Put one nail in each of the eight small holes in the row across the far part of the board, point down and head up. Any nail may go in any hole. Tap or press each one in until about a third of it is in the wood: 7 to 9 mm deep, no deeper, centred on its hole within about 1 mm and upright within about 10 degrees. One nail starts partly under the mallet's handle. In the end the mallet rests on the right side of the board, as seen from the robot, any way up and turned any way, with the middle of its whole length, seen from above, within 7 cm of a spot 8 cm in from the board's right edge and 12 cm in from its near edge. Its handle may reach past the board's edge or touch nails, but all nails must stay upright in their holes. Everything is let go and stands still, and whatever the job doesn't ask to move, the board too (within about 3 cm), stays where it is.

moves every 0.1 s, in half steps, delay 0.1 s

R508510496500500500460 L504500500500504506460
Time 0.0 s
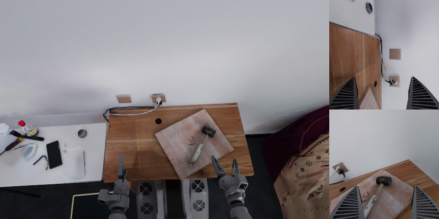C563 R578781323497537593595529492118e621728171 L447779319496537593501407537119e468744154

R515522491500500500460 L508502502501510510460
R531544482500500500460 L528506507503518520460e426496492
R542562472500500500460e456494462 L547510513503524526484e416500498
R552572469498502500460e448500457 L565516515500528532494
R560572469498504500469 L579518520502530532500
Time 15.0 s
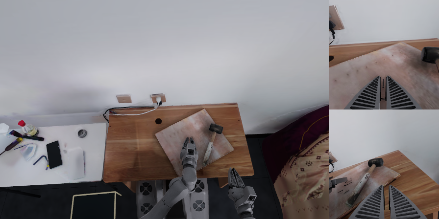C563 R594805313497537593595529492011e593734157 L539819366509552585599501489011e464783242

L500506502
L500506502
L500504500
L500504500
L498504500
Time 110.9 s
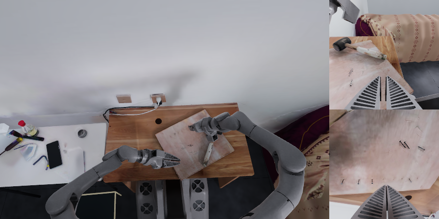C563 R538808379459585532422485439000e621713292 L523805323584554502501501400010e396723265

R492516508520480497500
R490520503510490501500e505524490
R494526502e498526498
R496520500
R496506502
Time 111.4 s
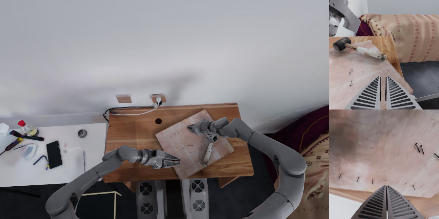C563 R537813381457583537429494429000e623717290 L523805323584554502501501400010e396723265

R494496504
R496494504
R496494504
R496494504
R496496504
R498496502
hold
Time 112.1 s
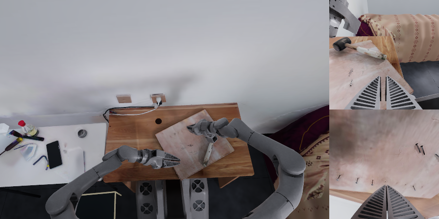C563 R536813381457582537429494429000e623718290 L523805323584554502501501400010e396723265

hold
R500506500
R500514500
R500514498
R502514498
R502516498
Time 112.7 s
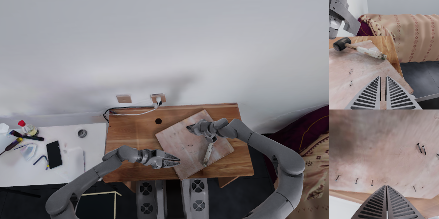C563 R536814381456582537430494429000e623719290 L523805323584554502501501400010e396723265

R502514496
R504514496
R504514496
R504516496
R504516496
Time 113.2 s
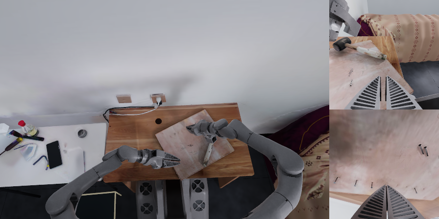C563 R536816382456582537430494429000e622720290 L523805323584554502501501400010e396723265

R504514496
R504514496
R504512496
R504510496
R504508494
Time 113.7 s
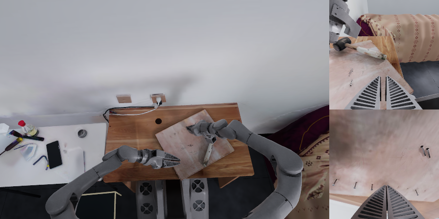C563 R536817382456582537430494429000e622720290 L523805323584554502501501400010e396723265

R504508494
R504508494
R504508494
R504508494
R502504498
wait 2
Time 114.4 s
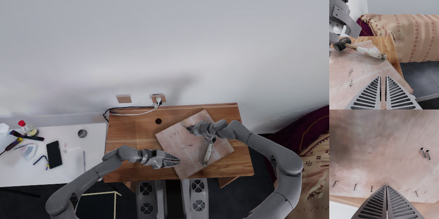C563 R536818381456582537430494429000e622720290 L523805323584554502501501400010e396723265

R500500500500500498514
R500498500500500498512
R494492504500500500510
R492484508
R493486510
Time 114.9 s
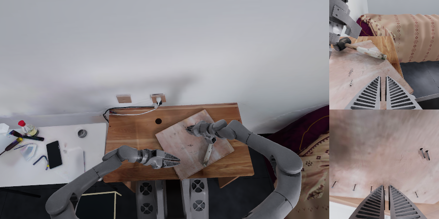C563 R536818381457582537430494429010e622720290 L523805323584554502501501400010e396723265

R493486512
R495490510
R498490508
R498492506
R498492506
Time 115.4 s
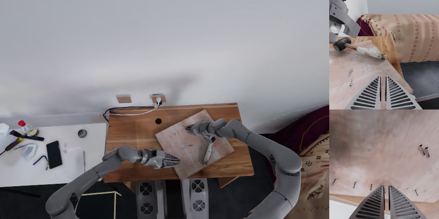C563 R535817382457582537429495429010e621720291 L523805323584554502501501400010e396723265

R498492506
R498494504
R498496504
hold
hold
hold
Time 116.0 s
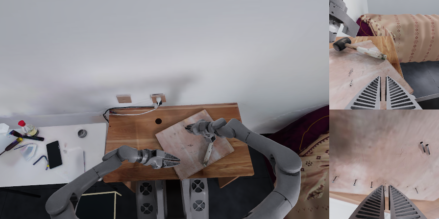C563 R535817382457582537429495429010e621720291 L523805323584554502501501400010e396723265

hold
R500492500
R500486500
R500480500
R500478498
R500486500
R500494500
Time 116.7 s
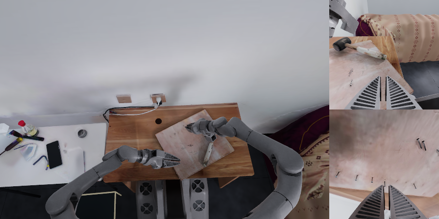C563 R535813383457582537429495429010e621718291 L523805323584554502501501400010e396723265

hold
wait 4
R500498498
R500484500
R500470500
R500466502489514509500
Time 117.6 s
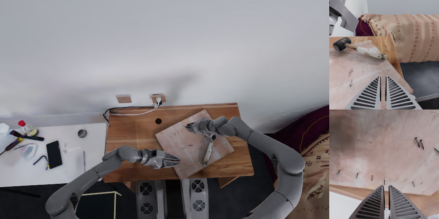C563 R535810382457582537429495429010e622717291 L523805323584554502501501400010e396723265

R500470502479526519500
R508480508473536525500
R508486508470544528500
R510494505468546528500
R508500504466544528500
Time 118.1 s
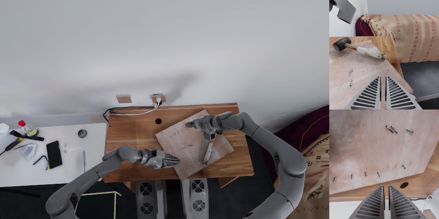C563 R534803383450580533418469452010e622716291 L523805323584554502501501400010e396723265

R508502508466546530500
R508506508466546530500e505532486
R509508511468546528500e507534482
R510518503466546528500
R510518505466546528500
